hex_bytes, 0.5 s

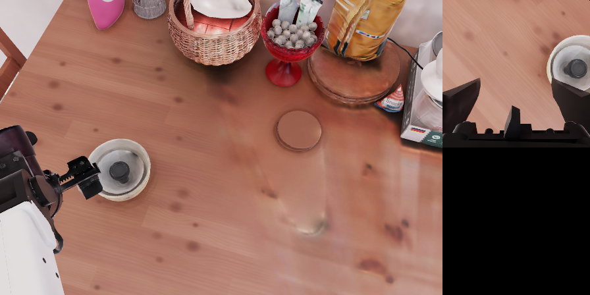R -265 633 232, -22 90 37, 85 0 52, 87. Camera 766, 0 89 45, 100 0 0

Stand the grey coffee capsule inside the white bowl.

7F874D7D382581C7A9003
